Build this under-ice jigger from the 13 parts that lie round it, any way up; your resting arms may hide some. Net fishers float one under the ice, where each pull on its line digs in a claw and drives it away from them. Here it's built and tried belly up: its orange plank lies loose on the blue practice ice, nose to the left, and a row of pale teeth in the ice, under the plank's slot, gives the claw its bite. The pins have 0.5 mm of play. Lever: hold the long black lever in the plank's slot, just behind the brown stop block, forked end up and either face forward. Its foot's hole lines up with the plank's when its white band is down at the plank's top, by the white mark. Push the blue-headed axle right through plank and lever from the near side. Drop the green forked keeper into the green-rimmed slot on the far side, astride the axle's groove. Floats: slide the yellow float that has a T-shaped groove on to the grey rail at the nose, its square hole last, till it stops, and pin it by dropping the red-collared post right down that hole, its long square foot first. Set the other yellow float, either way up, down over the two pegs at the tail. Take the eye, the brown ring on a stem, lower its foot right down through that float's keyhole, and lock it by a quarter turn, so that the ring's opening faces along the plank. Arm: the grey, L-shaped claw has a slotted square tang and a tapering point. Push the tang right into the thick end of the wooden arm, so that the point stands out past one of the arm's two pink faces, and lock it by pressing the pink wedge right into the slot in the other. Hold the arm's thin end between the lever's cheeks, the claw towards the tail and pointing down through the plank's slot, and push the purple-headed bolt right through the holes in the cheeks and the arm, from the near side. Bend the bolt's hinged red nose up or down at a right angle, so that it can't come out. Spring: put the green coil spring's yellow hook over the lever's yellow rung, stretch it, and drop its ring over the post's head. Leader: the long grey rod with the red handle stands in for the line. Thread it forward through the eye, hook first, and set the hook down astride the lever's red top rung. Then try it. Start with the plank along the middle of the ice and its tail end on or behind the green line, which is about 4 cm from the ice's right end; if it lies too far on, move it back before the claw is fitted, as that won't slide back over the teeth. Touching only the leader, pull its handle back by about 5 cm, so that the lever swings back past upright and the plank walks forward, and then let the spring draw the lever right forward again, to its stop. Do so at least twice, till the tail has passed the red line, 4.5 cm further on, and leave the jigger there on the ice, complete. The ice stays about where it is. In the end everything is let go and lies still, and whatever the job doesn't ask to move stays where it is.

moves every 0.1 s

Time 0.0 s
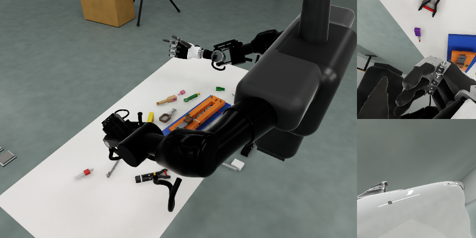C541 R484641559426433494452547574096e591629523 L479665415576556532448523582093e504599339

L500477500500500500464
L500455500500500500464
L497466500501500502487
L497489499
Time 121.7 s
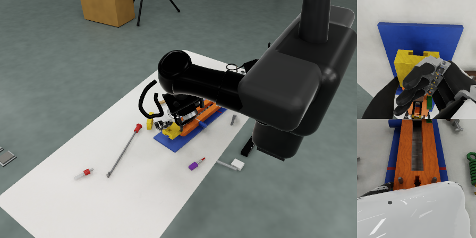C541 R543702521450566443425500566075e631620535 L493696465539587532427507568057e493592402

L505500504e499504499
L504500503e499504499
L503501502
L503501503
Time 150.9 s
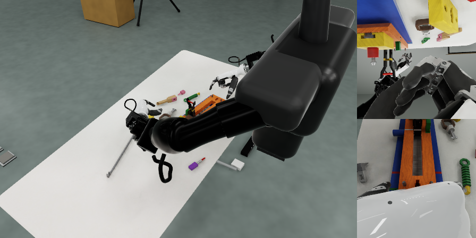C541 R545693522450565443425500566085e634611537 L475679477564528571427493568033e494624377

R500460500500500500476
R499450502500500501462
R500451502501500501476
R500470502501500500491
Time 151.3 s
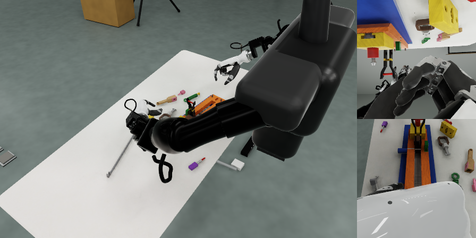C541 R545675522450565443425500566042e638600538 L475679477564528571427493568033e494624377

R500490502
hold
hold
hold
R498501501e498502500
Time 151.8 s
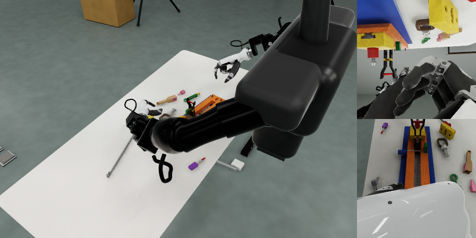C541 R545674523450565443425500566041e638599538 L475679477564528571427493568033e494624377

R492505505501500500500e494506501
R484509510502500500500e487512503
R476513513503500499500e480518503
R468516516504501499500e474522503
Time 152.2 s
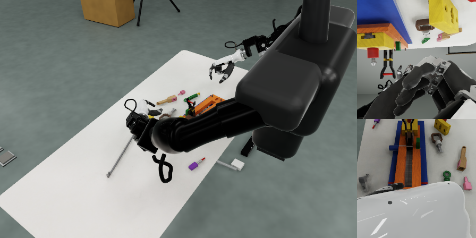C541 R538678528451568446425498566041e633604538 L475679477564528571427493568033e494624377

R462518516504501499500e468525502
R458519514504501499500e462526499
R454519512504501498500e458526496
R452519508504501497500e455525492
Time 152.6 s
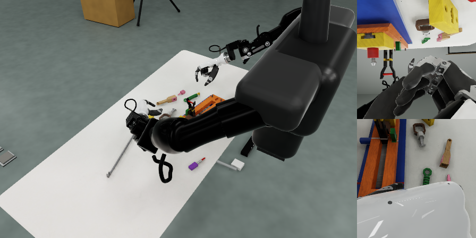C541 R521687534452573451426497568041e618614538 L475679477564528571427493568034e494624377

R451517504504502497500e453523488
R453515499504502497500e453519484
R456514495503501496500e454516481
R461512492502501496500e457513479
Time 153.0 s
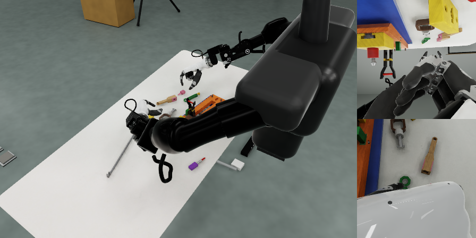C541 R504693535455578457428497570041e600621531 L475679477564528571427493568034e494624377

R466510490502502496500e462510478
R472508488502501496500e467508479
R478506487502500496500e474505481
R485505490502501497500e481503485
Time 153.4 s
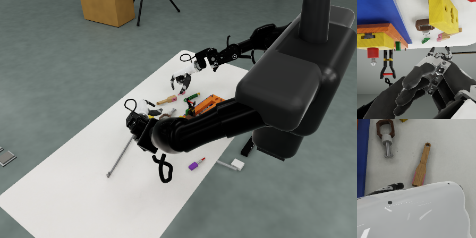C541 R494697532459582460430499571041e588624524 L475679477564528571427493568034e494624377

R491503494e489502491
R496501497e495501496
hold
hold
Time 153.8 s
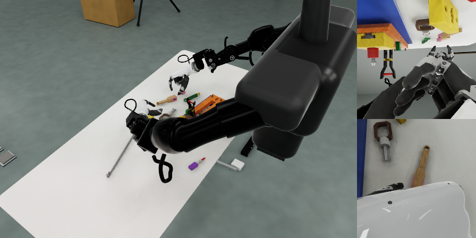C541 R492697531459582461430499571041e585625522 L475679477564528571427493568034e494624377

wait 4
R499508499
R497514499
R498514497500499500500
R498512497
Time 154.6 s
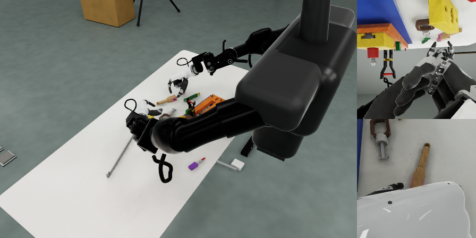C541 R491701530459583461430499571041e583626519 L475679477564528571427493568034e494624377

R499510498
R499509498
R499508499
R499508499
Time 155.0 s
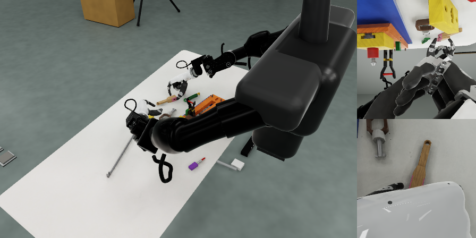C541 R490704530459583461429499571041e582628516 L475679477564528571427493568034e494624377

R499508498
R499506498
R500503499
hold
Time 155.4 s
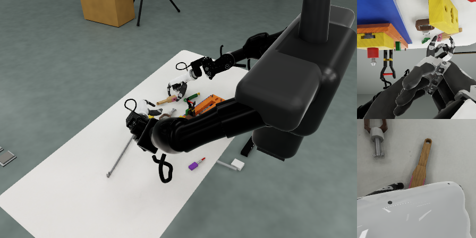C541 R490706530459583461429499571041e580629514 L475679477564528571427493568034e494624377

hold
hold
R500501500500500500460
R500501500500500500460
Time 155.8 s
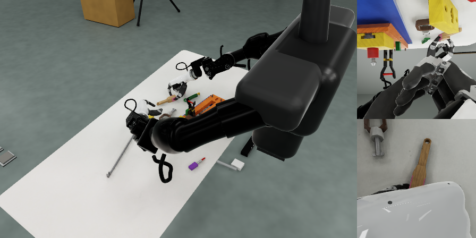C541 R490706530459582461429499571018e580629514 L475679477564528571427493568034e494624377

R500500499500500500488
R500500499500500500488
R500500500500500500488
hold
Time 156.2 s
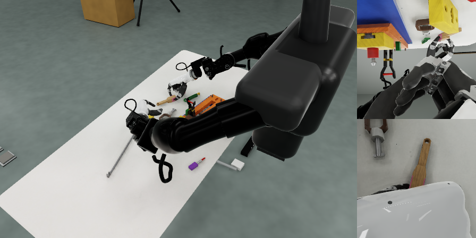C541 R490706529459582460429499571018e581628515 L475679477564528571427493568034e494624377

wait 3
R500489501
R500477501
R499461501
R499453501
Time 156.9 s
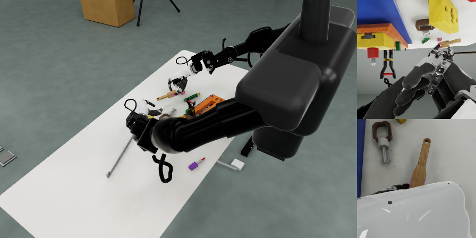C541 R490696529460583461430500571018e584624521 L475679477564528571427493568034e494624377

R498447501
R498446501
R498467501
R499488501
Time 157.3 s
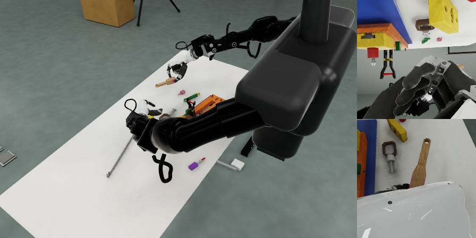C541 R490680530459583461430499571018e587617527 L475679477564528571427493568034e494624377

hold
hold
hold
R499500494497499500490e499500500
R498498483493498501490e499499500
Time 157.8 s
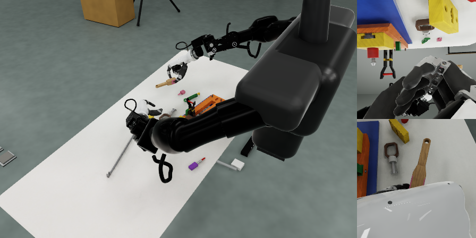C541 R490680528460581458429501570018e587617527 L475679477564528571427493568034e494624377

R495495468487497502490e499499500
R493491452482495503490e499499500
R493485440477493504490e499499500
R494477432473492505490e499499500
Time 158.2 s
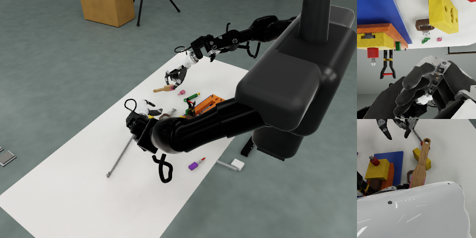C541 R488676507461563433424518562018e587616527 L475679477564528571427493568034e494624377

R496469430471492506490e500499500
R498462430470493506490e500499500
R501456435470493505490e499499500
R502452442470494505490e499499500
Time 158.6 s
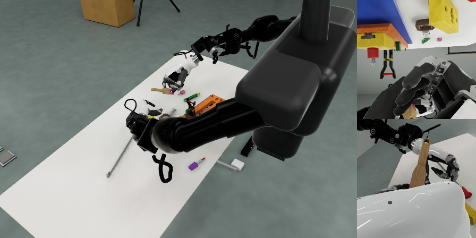C541 R488659479465524410417536542018e587616527 L475679477564528571427493568034e494624377

R503451450472495505490e499499500
R504455461476496504490e499499500
R504461471480497503490e499499500
R503469480485497502490e499499500
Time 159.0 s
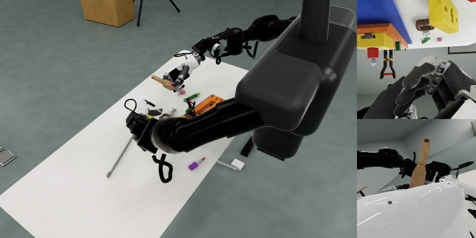C541 R490642465469491405413544524018e587616527 L475679477564528571427493568034e494624377

R502481488491498502490e500499500
R501491495497500501490e500499500
R501498498
hold
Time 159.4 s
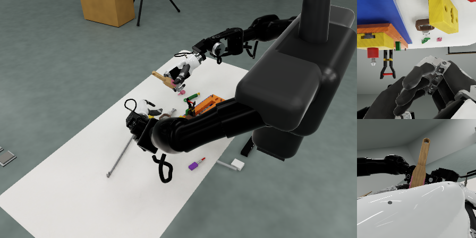C541 R490639463470486406413544521018e587616528 L475679477564528571427493568034e494624377

R499498500
R499498500
hold
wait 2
R500499499499500500490e500501500
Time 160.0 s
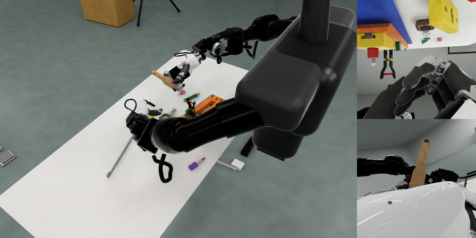C541 R490639463470486406413544521018e587616527 L475679477564528571427493568034e494624377

R501495496496499500490e500501499
R502490492493499500490e500501499
R502486490489500500490e500502499
R503482487486500499490e500502499
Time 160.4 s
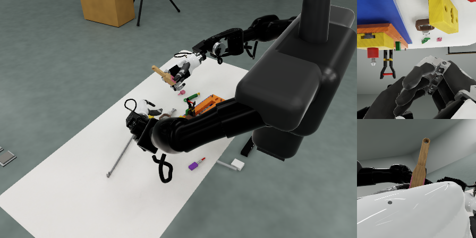C541 R491633460470474408413546515018e586616527 L475679477564528571427493568034e494624377

R504480486484500498490e499503499
R504475486481500498490e499503498
R503473488479500497490e499504498
R502472490478501496490e499504498
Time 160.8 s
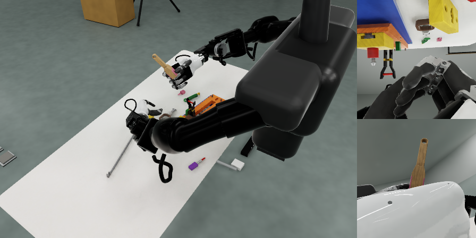C541 R492622455468450420415552502017e586617527 L475679477564528571427493568034e494624377

R502471493476502495490e499504498
R501472496474502494490e499504498
R499474500473503493490e499504497
R497477504473503492490e499504497
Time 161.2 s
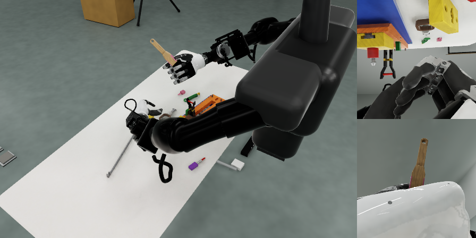C541 R491610456459427446420557484017e586618526 L475679477564528571427493568034e494624377

R496483507474504490490e499505497
R495488509474504488490e500505497
R494494510474504487490e499505497
R493501512475505486490e499504497
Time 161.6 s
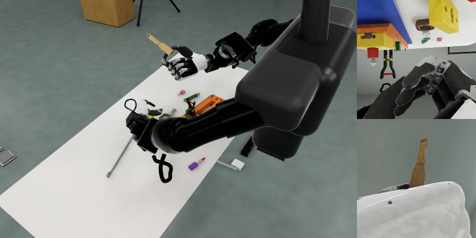C541 R488605461442421480429561465017e586620525 L475679477564528571427493568034e494624377

R493508511476505484490e499504497
R493514509477505483490e499505497
R495520507479504482490e499505497
R497525505481504482490e500504497
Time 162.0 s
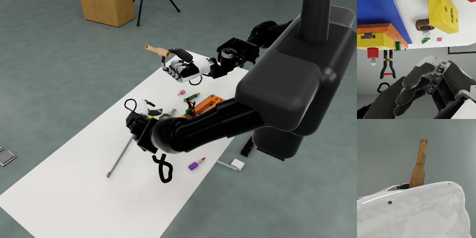C541 R485612465423437509442563449017e585622524 L475679477564528571427493568034e494624377

R498527503482504482490e500504497
R500529500484503482490e499504497
R503530497486502482490e500503498
R505530496488502483490e500503498
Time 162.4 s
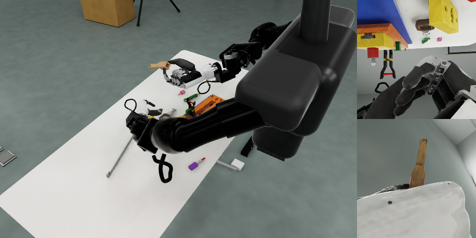C541 R485624466410463525456564437017e585623523 L475679477564528571427493568034e494624377

R506528494489501485490e500503498
R507526493491500486490e500503498
R507522494493500488490e500503498
R507518495494501490490e500502499
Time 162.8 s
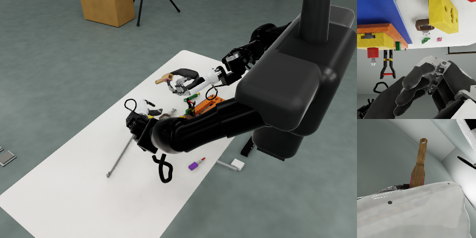C541 R488634464406484529468563429017e585624522 L475679477564528571427493568034e494624377

R505513496496501493490e500502499
R503508497498500496490e500501499
R501504499e500501500
hold
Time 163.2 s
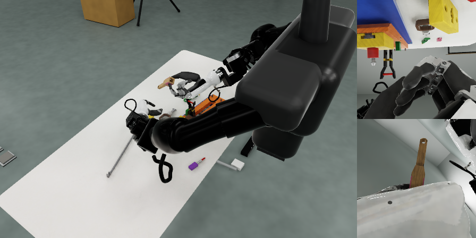C541 R489636463405490529471563428017e585624522 L475679477564528571427493568034e494623377

hold
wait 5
L500492500500500500495
L500485500500500500495
L498486499
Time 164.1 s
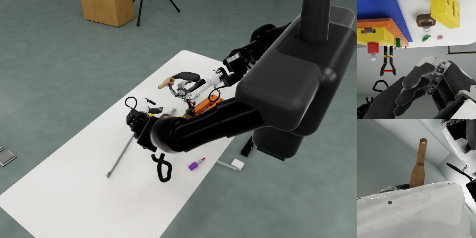C541 R489636463405490530471563428017e585624522 L476677477565528571427494568034e493622376

L497494499
L498499499
hold
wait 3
L502500501e501501499
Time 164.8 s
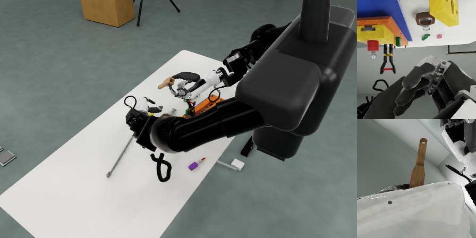C541 R489636463405490530471563428017e585624522 L475676477564528571427493568034e493622375

L507502502502500500500e503507497
L515506504503499500500e507515494
L522509505505498499500e512523491
L525508504507498499500e516529489
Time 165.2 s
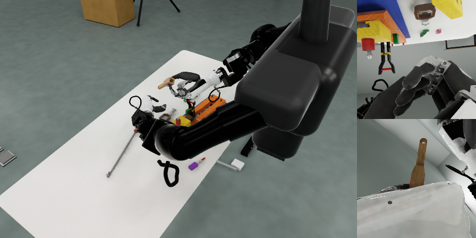C541 R489636463405490530471563428017e585624522 L480675479562523575426487566034e497628372

L522506502508495500500e521532486
L516503499509492501500e525533484
L509499494510490502500e529532482
L501497488509487504500e532530480
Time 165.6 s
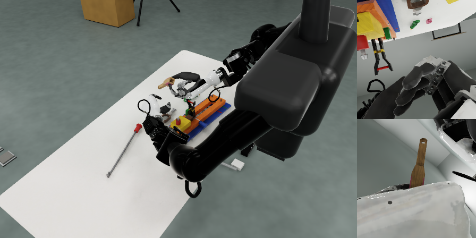C541 R489636463405490530471563428017e585624522 L482672479550515585419473553034e506640366

L493495482508485504500e534527480
L487494476507484504500e534523481
L485496473505484505500e532518482
L486497473504486504500e528513485
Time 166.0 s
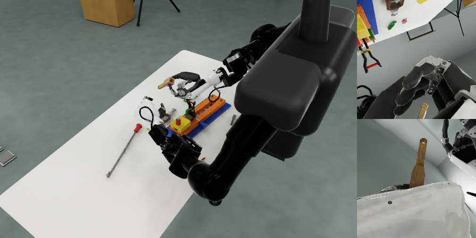C541 R489636463405490530471563428017e585624522 L474667470528509595413460530034e518648359

L489499477502489503500e522509489
L494501486501493502500e514505493
L500502495e506502498
hold
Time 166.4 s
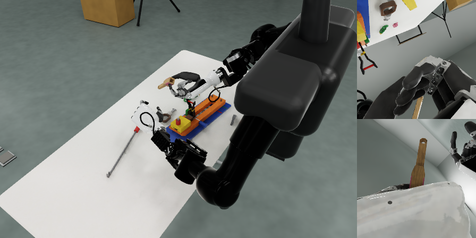C541 R489636463405490530471563428017e585624522 L472667465520509598412458522034e524650357

hold
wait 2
L509487501505501503500e511506501
L525461498516500510500e535518505
L533448489522497515500e556524508
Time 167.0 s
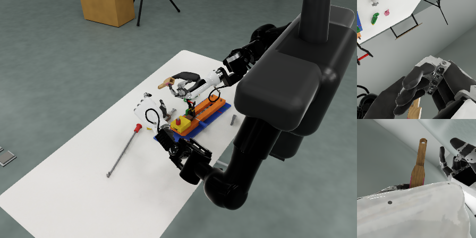C541 R489636463405490530471563428017e585624522 L477655463519497598418444514034e530654357

L527465484517495511500e551518508
L513489491507497503500e527508504
L503500498
hold
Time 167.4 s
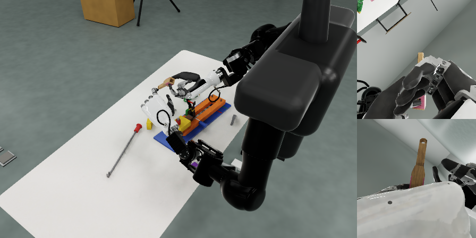C541 R489636463405490530471563428017e585624522 L482649460517488598422438506034e541658359

hold
hold
L500499504
L500498508501500500500
L500497510
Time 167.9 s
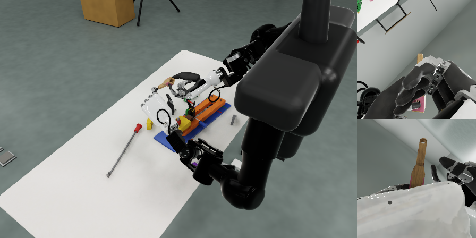C541 R489636463405490530471563428017e585624522 L482649462516487598422438505034e541658360

L500497509502501501500
L499497508
L499497508
L500497507
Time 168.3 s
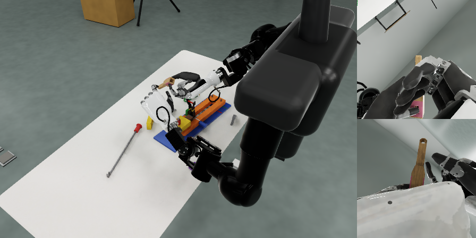C541 R489636463405490530471563428017e585624522 L482648465517486598422437505034e540659363

L500498506
L500499506
L500498506501500500500
L500498505
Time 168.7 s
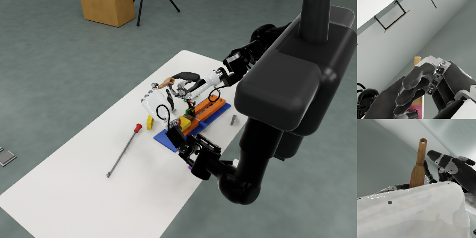C541 R489636463405490530471563428017e585624522 L481647467517486597422438504034e540659365

L500498505
L501499503
L501499503
L500499504
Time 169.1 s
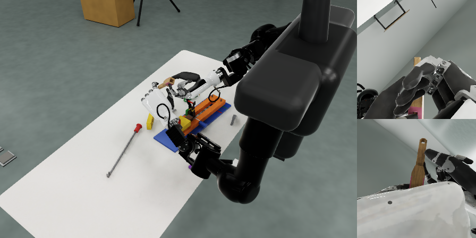C541 R489636463405490530471563428017e585624522 L482647468517485597422438504034e539659366

L500498505
L500498505
L500499505e494499501
L501499505e494499501
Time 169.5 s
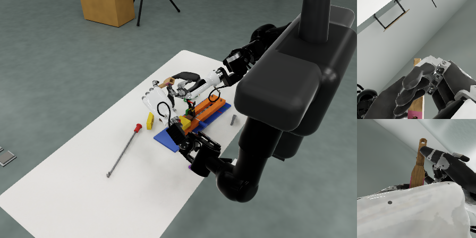C541 R489636463405490530471563428017e585624522 L482647470517485597422438504034e538659367

L499498503
L499499503
L500499502
hold
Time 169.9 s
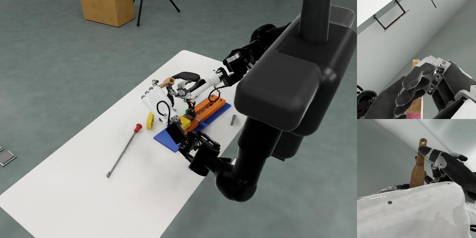C541 R489636463405490530471563428017e585624522 L482646471517485597422438504034e538659367

hold
hold
L500500501500500500468
L500500500501500500468
hold
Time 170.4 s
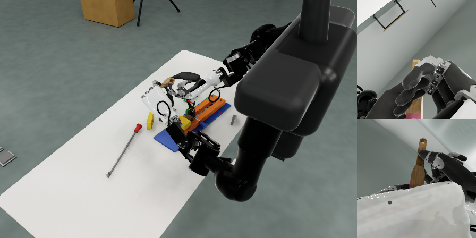C541 R489637463405490530471563428017e585624522 L482646471517485597422437504009e538659367

hold
hold
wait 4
R500500500500500500522
R500500500500500500522
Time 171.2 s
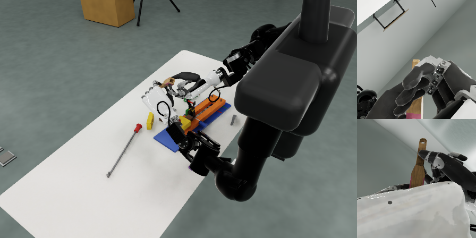C541 R489637463405490530471563428021e585624522 L482646471517484597422438504009e538659367

R500500500500500500515
R500500500500500500505
hold
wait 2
R507506502
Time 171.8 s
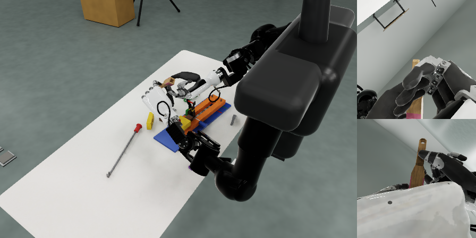C541 R489637463405490530471563428026e585624522 L482646471517484597422438504009e538659367

R513512505
R514514505
R508509504
R507507503
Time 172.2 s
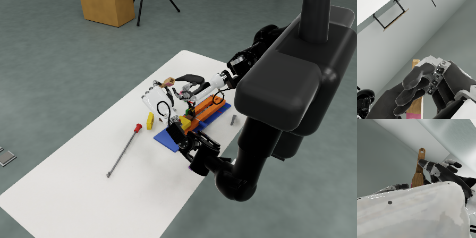C541 R493641464405490530471563428026e589626524 L482646471517484597422438504009e538659367

R507507503
R507507502
R506506502
R506505502
